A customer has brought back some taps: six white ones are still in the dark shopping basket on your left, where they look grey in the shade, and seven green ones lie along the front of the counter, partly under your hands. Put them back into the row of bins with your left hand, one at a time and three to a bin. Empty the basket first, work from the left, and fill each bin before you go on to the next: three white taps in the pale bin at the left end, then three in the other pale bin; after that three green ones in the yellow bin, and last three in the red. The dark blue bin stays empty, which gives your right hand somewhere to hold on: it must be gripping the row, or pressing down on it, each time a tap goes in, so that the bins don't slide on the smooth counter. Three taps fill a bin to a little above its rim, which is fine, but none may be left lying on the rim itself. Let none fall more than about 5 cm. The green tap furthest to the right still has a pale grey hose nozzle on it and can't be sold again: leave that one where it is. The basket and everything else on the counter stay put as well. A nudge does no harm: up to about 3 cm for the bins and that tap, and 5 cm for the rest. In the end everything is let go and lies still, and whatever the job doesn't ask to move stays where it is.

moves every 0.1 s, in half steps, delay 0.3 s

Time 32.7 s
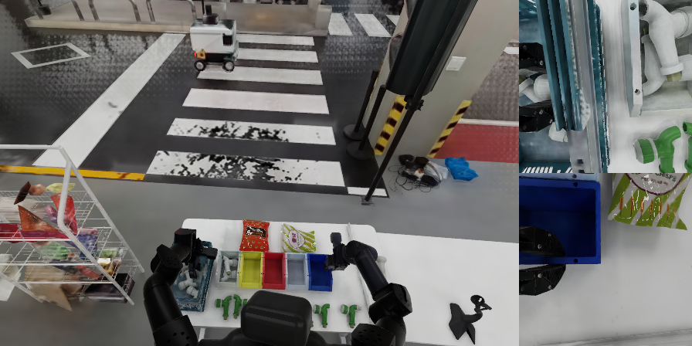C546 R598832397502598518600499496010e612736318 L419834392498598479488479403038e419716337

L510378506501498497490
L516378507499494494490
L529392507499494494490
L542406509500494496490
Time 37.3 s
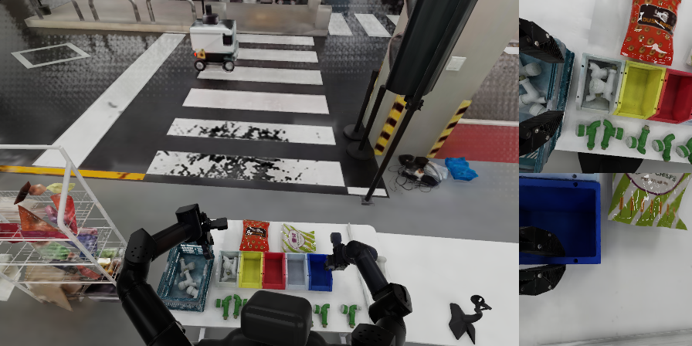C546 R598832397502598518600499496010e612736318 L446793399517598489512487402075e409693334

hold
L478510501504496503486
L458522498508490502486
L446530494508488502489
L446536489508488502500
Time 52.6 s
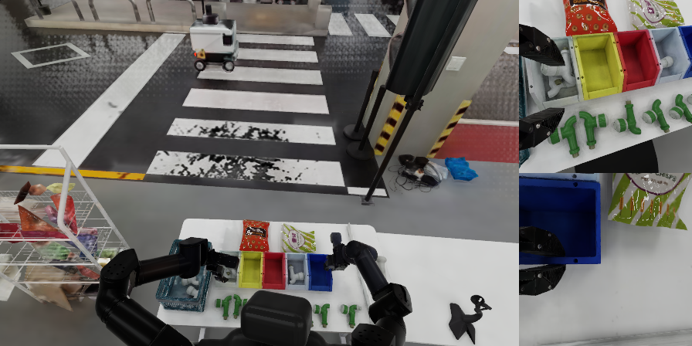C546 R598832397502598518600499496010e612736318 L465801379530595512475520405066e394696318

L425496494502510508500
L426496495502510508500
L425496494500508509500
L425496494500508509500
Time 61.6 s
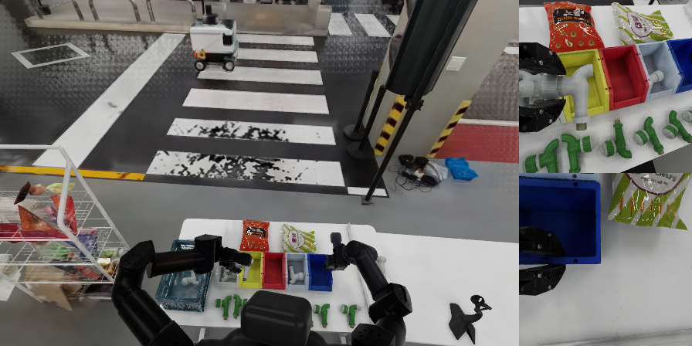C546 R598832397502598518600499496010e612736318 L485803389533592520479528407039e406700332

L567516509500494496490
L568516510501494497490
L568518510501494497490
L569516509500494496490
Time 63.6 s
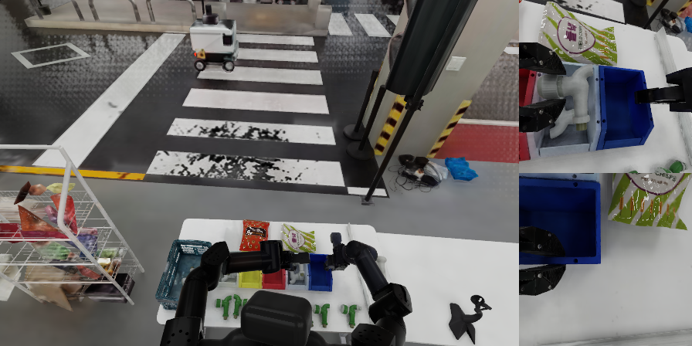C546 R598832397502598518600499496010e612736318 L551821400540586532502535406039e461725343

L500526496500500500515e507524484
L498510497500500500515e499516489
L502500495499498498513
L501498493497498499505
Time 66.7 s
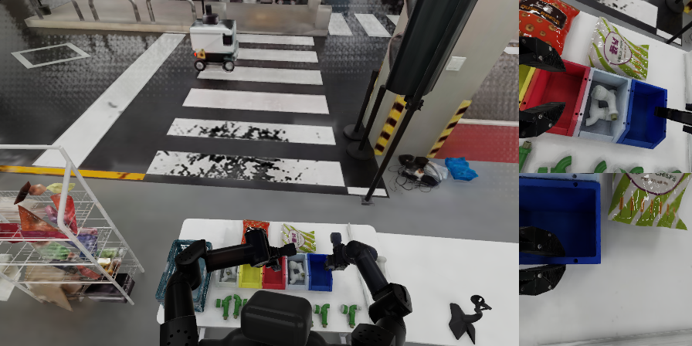C546 R598832397502598518600499496010e612736318 L524804394528591531526524406048e440724342

L432494490494472494500e446502477
L430492493498472497500
L432492490497472495500
L433494487497474495500
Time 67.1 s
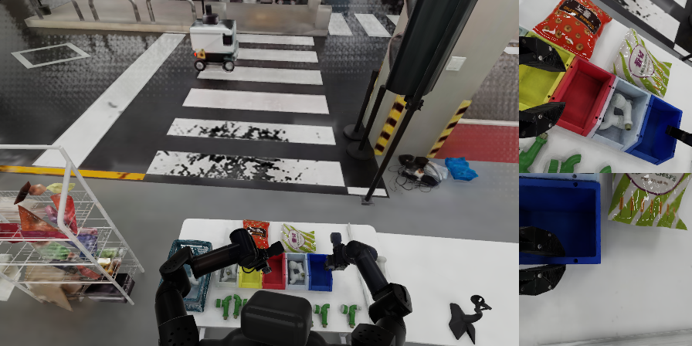C546 R598832397502598518600499496010e612736318 L509804391524591533546519413048e429728337

L430494489497472495500e443492468
L431494488497472495500e441486469
L427494493500474496500
L431494491499474494500
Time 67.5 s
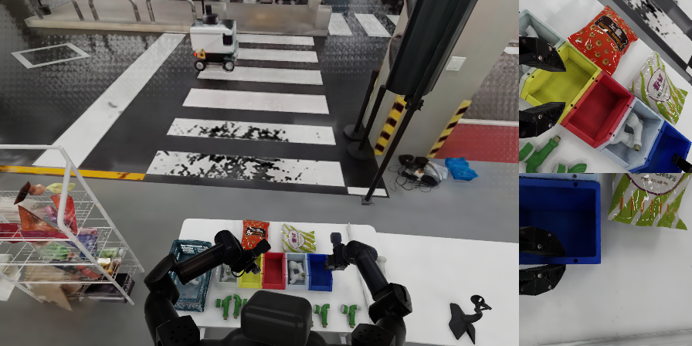C546 R598832397502598518600499496010e612736318 L495802388520591535563515424048e419729330

L429496487499472494500
L431494488499472494500
L430496486499474494500
L431494488500472496500
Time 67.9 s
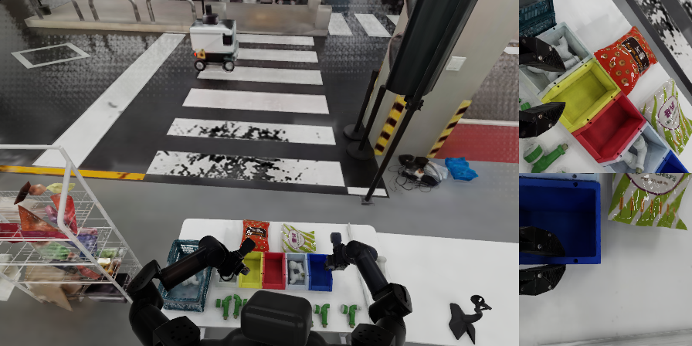C546 R598832397502598518600499496010e612736318 L480801386516591538578512438048e408727322

L430494486500472496500
L433494487501474493500
L427496488501474493500
L430496486501474493500
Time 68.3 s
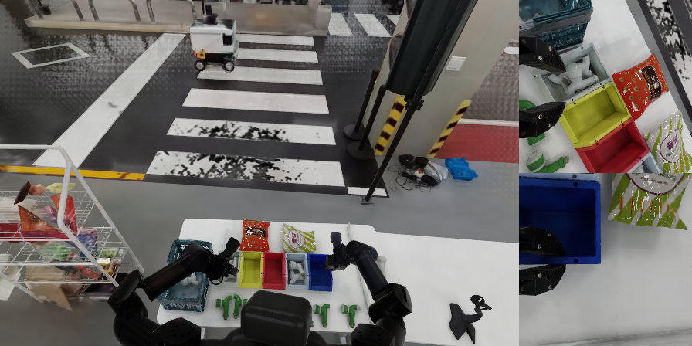C546 R598832397502598518600499496010e612736318 L466801384512591540589509455048e398724312

L430494486502474495500
L432494485502474495500
L430496486501474493500
L430496486502474492500
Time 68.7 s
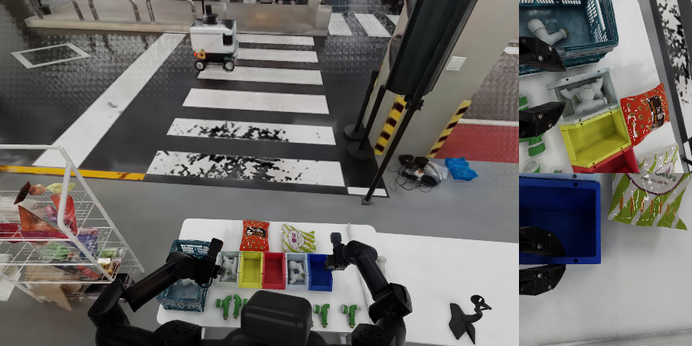C546 R598832397502598518600499496010e612736318 L451800382508590543596505473048e390717302

L430496486503472494500
L431500484501474493500
L432508485502474492500
L430514486503474494500
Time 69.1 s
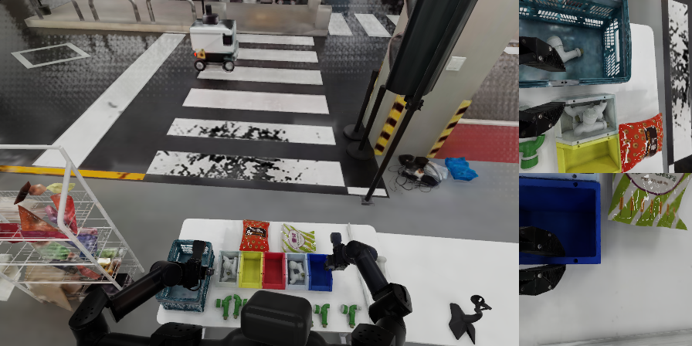C546 R598832397502598518600499496010e612736318 L436799379503589546600500493048e385708293

L462514485500486496500
L471522489500488496500
L469528494502484495500
L462532489501484497500
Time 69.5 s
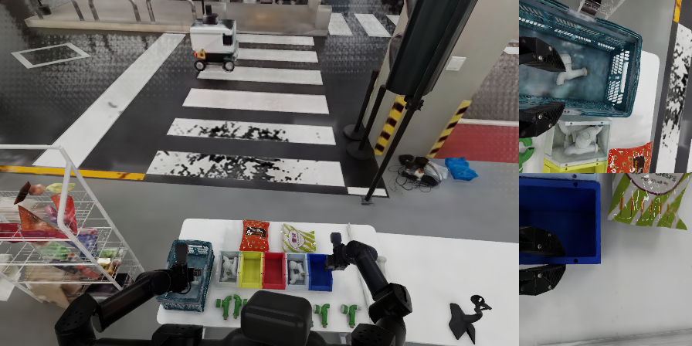C546 R598832397502598518600499496010e612736318 L424800377500588547599495509048e382701288

L480520493501490497500
L491520496499494498500
L497520499501494497500
L497522499501494497500
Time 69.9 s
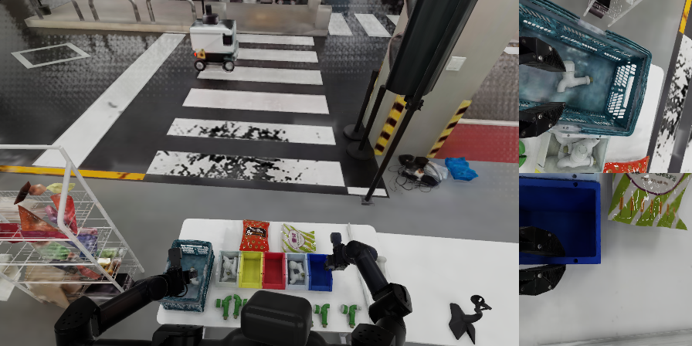C546 R598832397502598518600499496010e612736318 L419805376499587548598492518048e382701287

L496520497
L497516499500496500500
L498514501
L500514500502496499500
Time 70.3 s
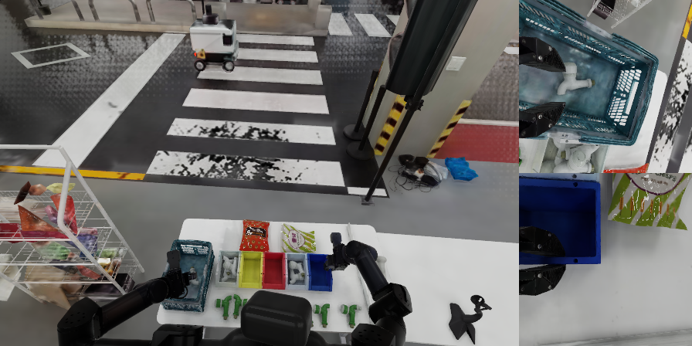C546 R598832397502598518600499496010e612736318 L418809376498587548597490522048e382703287

L497516499
L498512497
hold
hold
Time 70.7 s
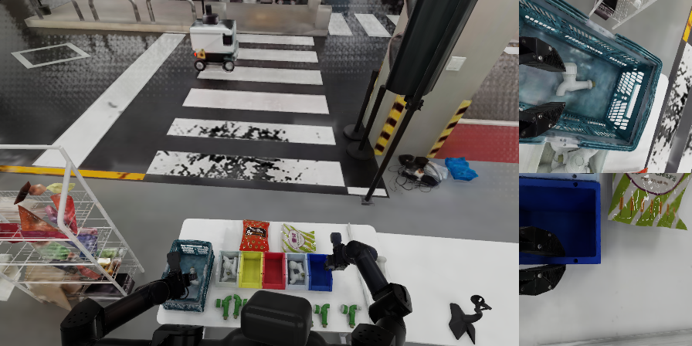C546 R598832397502598518600499496010e612736318 L418812376497587549596490524048e383705288

hold
L496506505496512505513
L492514507492524511513
L489514513494530515510
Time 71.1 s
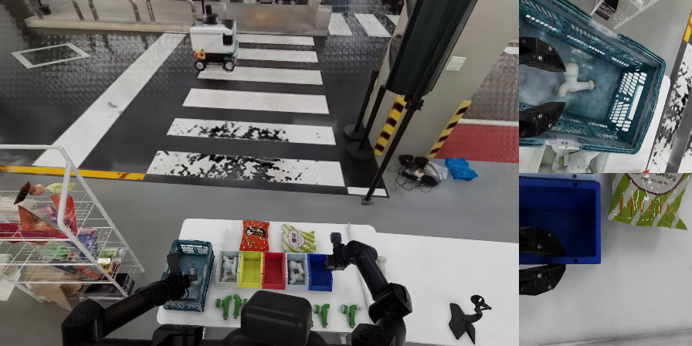C546 R598832397502598518600499496010e612736318 L418813376497587549596490524048e383706288

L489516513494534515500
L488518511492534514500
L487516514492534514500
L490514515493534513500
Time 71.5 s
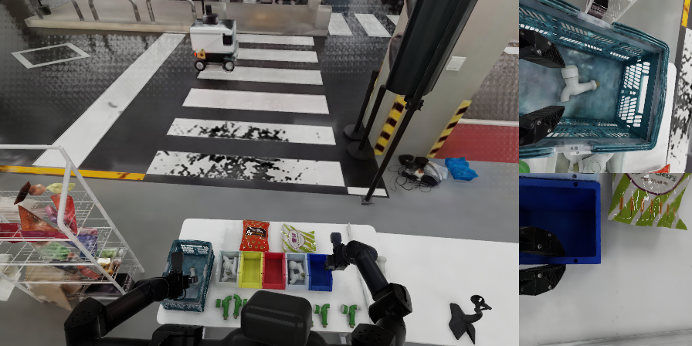C546 R598832397502598518600499496010e612736318 L416817376499590544600500502060e384708290

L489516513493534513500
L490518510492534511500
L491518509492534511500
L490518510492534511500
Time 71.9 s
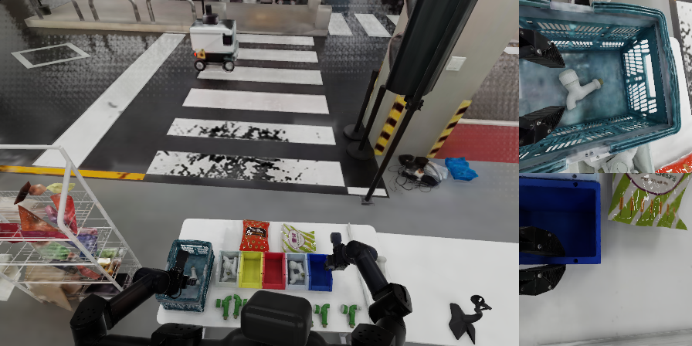C546 R598832397502598518600499496010e612736318 L414821377501592538597509476061e386712294

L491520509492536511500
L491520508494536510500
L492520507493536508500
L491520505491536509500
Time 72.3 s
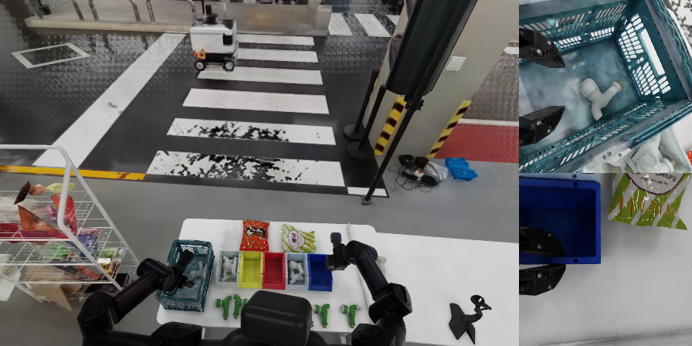C546 R598832397502598518600499496010e612736318 L412826379502595533586515451061e388715298

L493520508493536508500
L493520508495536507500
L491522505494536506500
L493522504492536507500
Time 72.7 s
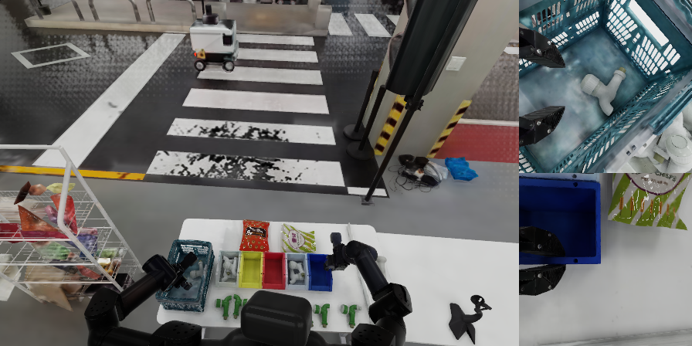C546 R598832397502598518600499496010e612736318 L410830380504596527568517428061e389717301

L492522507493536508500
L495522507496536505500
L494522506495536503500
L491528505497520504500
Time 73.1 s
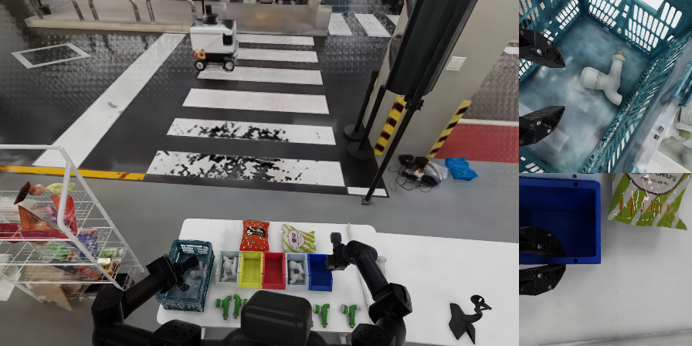C546 R598832397502598518600499496010e612736318 L409835381506598520545516412061e391719303

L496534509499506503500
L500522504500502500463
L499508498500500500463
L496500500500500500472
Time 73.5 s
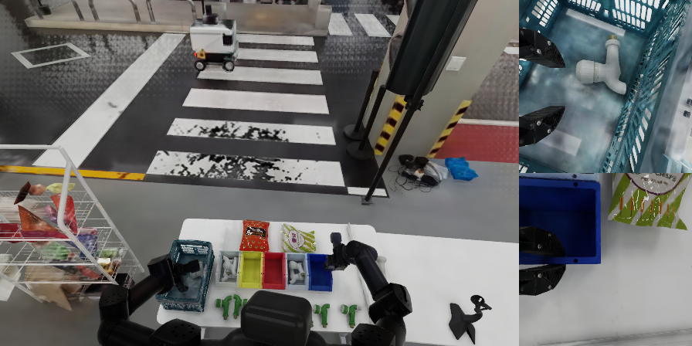C546 R598832397502598518600499496010e612736318 L408841382507598517529515406061e393721306

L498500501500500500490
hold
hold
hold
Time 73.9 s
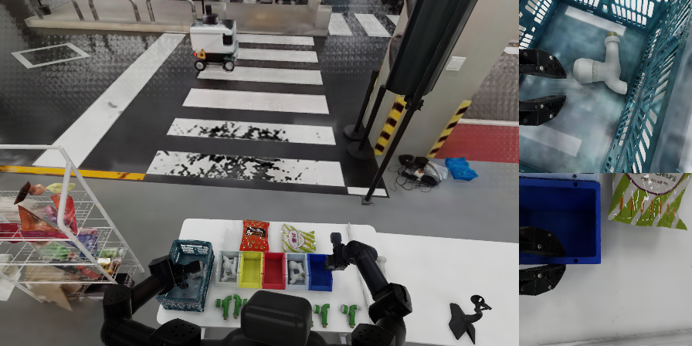C546 R598832397502598518600499496010e612736318 L408842382507598517529514405025e394723307

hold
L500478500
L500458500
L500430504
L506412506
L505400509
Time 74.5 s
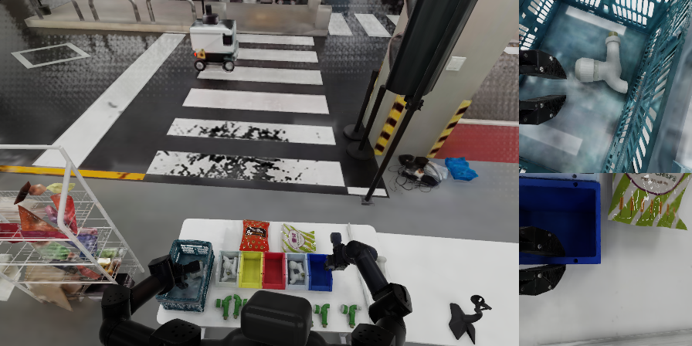C546 R598832397502598518600499496010e612736318 L407838381507598517529514405025e393720305

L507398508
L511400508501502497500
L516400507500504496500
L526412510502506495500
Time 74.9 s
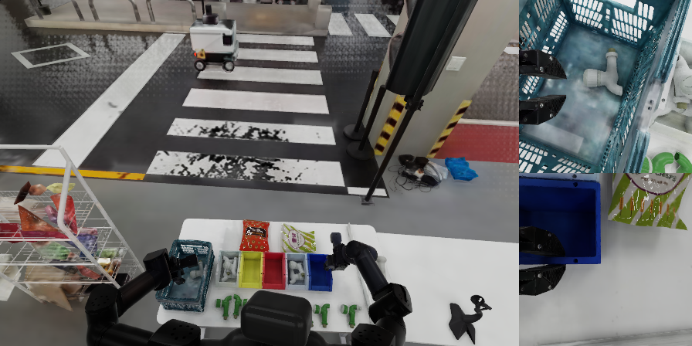C546 R598832397502598518600499496010e612736318 L407820381507598516529514405025e388712301

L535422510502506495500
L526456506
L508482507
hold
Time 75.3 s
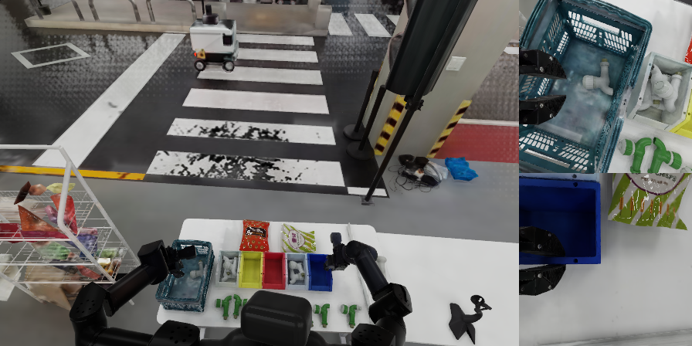C546 R598832397502598518600499496010e612736318 L412803382511598515527511404025e385705298

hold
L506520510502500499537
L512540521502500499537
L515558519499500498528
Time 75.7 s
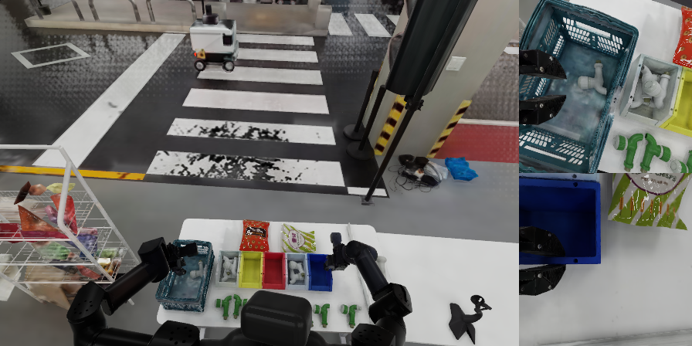C546 R598832397502598518600499496010e612736318 L413801382511598515526512404025e386705299

L511562519500500500511
L507564517
L506566515
L504568511
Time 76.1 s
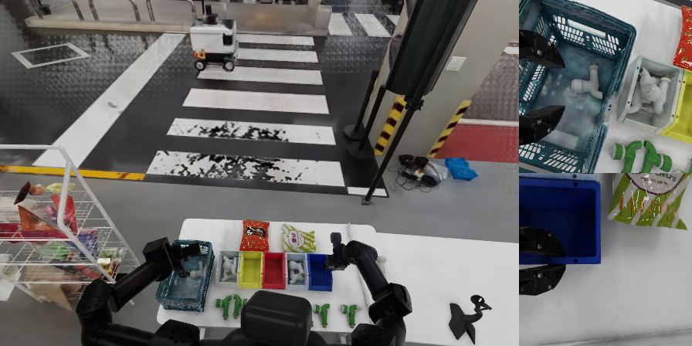C546 R598832397502598518600499496010e612736318 L416810387512598517526514404061e388710303

L500568509
L498568505499500498500
L497568504
L496568500
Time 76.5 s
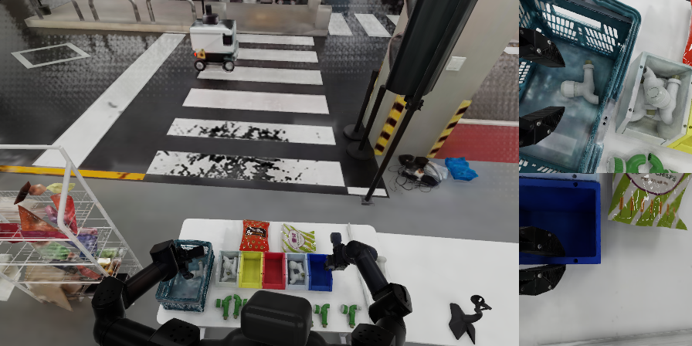C546 R598832397502598518600499496010e612736318 L418823391512598517526514404062e393716308

L498568501
L496556500
L494544497
L493524499500500500462
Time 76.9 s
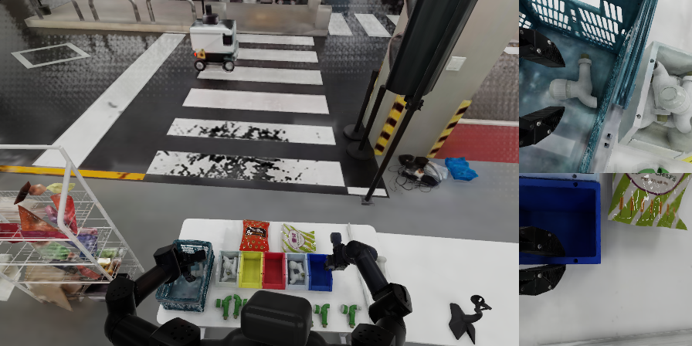C546 R598832397502598518600499496010e612736318 L418836392513598517526514404062e397722312

L496510497500500500462
L497504499500500500471
L501502497500500500486
L501502497498500501486
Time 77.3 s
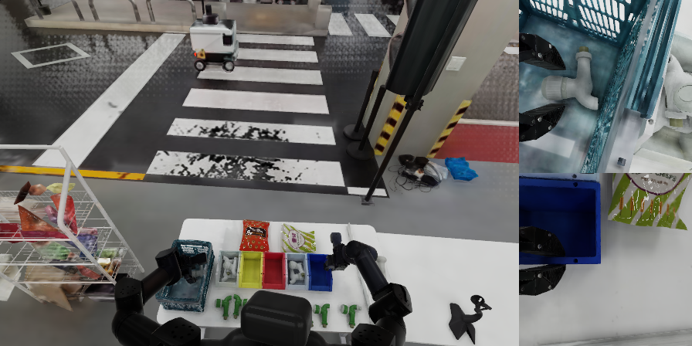C546 R598832397502598518600499496010e612736318 L417841392513598517526513404039e400726314

L501502497498500501486
L492480498
L484458500
L477422508
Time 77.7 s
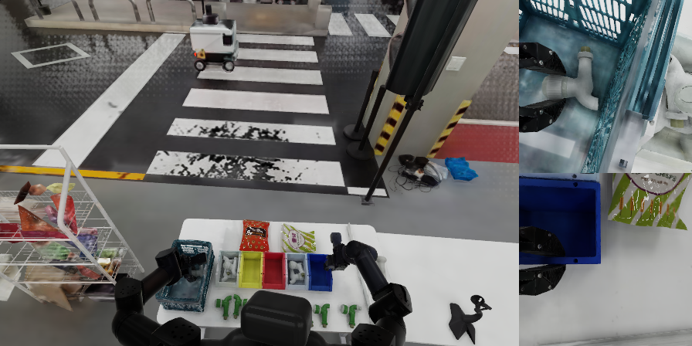C546 R598832397502598518600499496010e612736318 L417841392513598517526513404039e399725313

L481400511
L491388512
L501386511
L514386508503504496490
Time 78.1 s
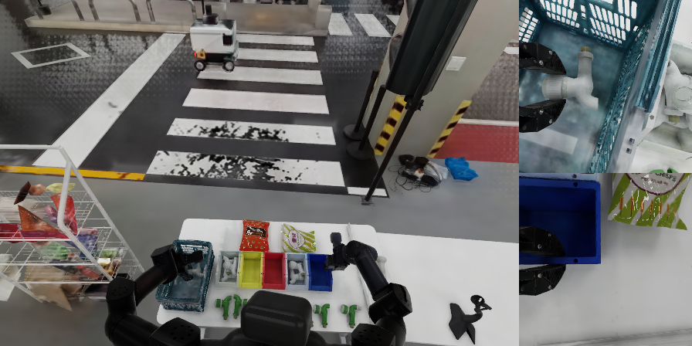C546 R598832397502598518600499496010e612736318 L413829391512598515526512404039e395719310

L517386509503506494490
L530400508502506495490
L542412509503504496490
L533448506
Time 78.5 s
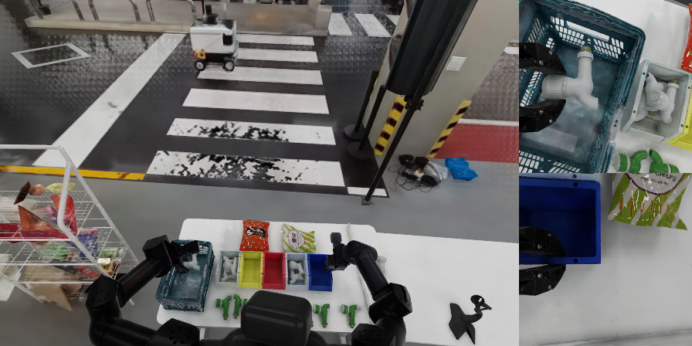C546 R598832397502598518600499496010e612736318 L413807391515598515524511404039e389710306

L510478506
L499496503
L501496502
hold
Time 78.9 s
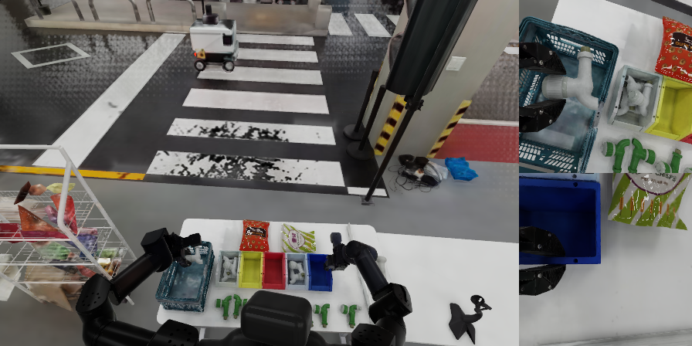C546 R598832397502598518600499496010e612736318 L419797392516597516523512403039e388706304

L501496502
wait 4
L512478500499502498490
L525454500
L549464505503504496490
L565488505503504496490
L572508498500504496490
L573510500500506496490
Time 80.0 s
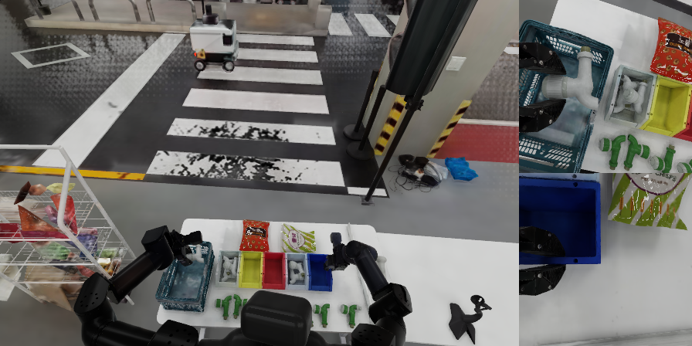C546 R598832397502598518600499496010e612736318 L423790392518597515522511403039e388705305

L571514499
L572516498501504497490
L573518496500504496490
L570518495500504496490
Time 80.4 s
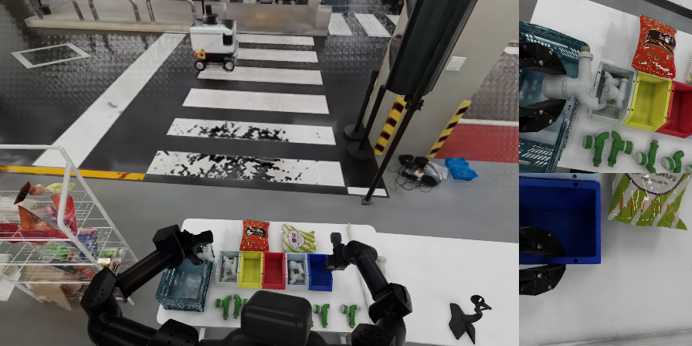C546 R598832397502598518600499496010e612736318 L437792393520597515520511403039e391707310

L571516497
L571516497501504497490
L571516497500506496490
L570516498498506497490
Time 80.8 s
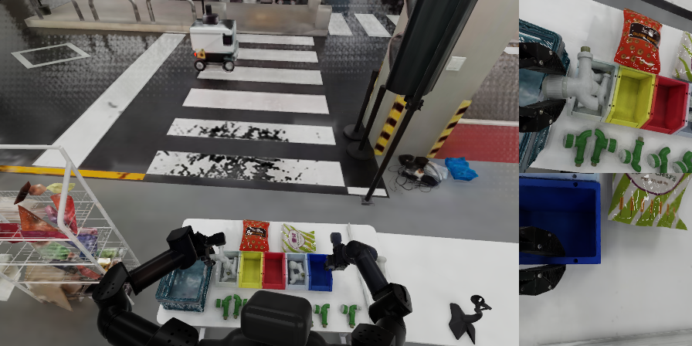C546 R598832397502598518600499496010e612736318 L452795392523596515519511402039e395711315

L570516498
L570518498501502497490
L570518498500504496490
L569518496
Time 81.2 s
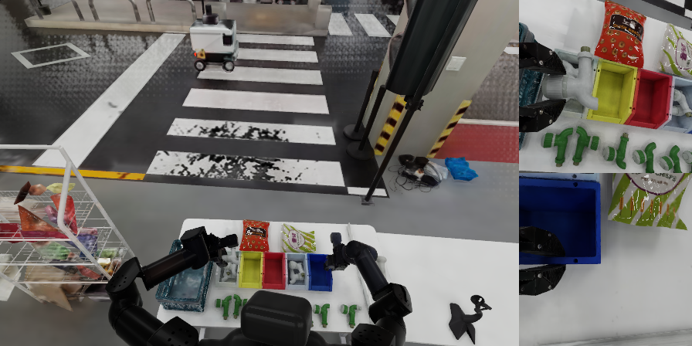C546 R598832397502598518600499496010e612736318 L466798392526596514515510402039e401715322

L566518500501504497490
L570518498
L567518497500504496490
L569518496
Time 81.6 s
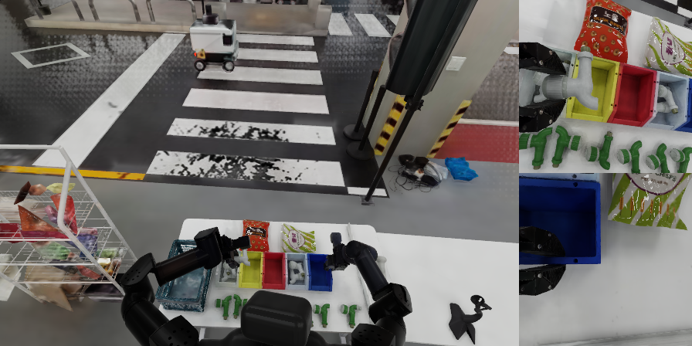C546 R598832397502598518600499496010e612736318 L481800392528595514513511401039e408719327

L565520498501502497490
L571518497501504497490
L569518496498504497490
L567518497
